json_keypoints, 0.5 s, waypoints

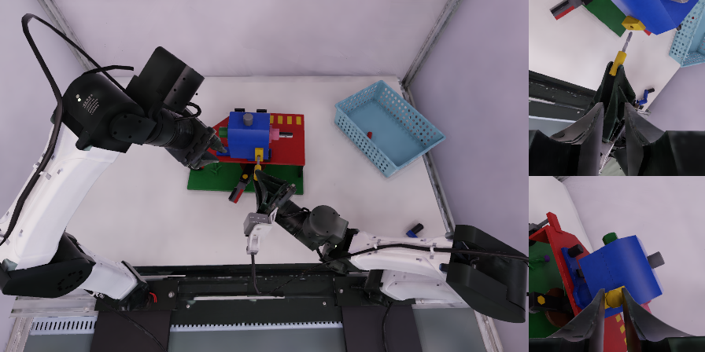R 225 -7 231, 63 77 10, 30 -36 88, 15. L 225 75 347, 44 -26 -86, 57 -66 49, 17. Camera -89 -10 837, 47 -2 -88, -2 -100 1
{"right": {"points": [148.6, -99.5, 219.6, 219.2, -1.0, 216.1, 229.9, -13.7, 246.8]}, "left": {"points": [171.7, 105.6, 449.7, 235.2, 62.7, 355.5, 214.3, 87.1, 337.5]}}

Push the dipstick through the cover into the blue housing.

{"right": {"points": [154.1, -100.2, 213.4, 226.6, -4.1, 215.3, 232.9, -11.2, 232.9]}, "left": {"points": [171.1, 106.6, 450.8, 235.0, 63.3, 357.1, 214.4, 87.6, 339.0]}}
